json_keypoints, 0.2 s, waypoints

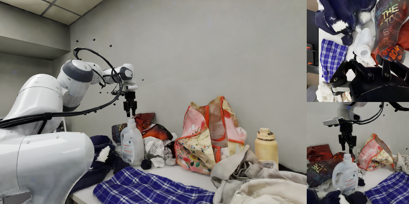R 631 332 327, -1 -1 -100, 96 26 -2, 71. Camera -86 -396 432, 80 60 -2, 60 -80 -5
{"arm": {"points": [633.2, 332.8, 446.7, 587.7, 319.6, 327.5, 675.2, 343.6, 326.0]}}

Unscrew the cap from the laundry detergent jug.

{"arm": {"points": [629.5, 331.0, 420.6, 585.7, 318.3, 300.6, 673.0, 342.8, 300.5]}}
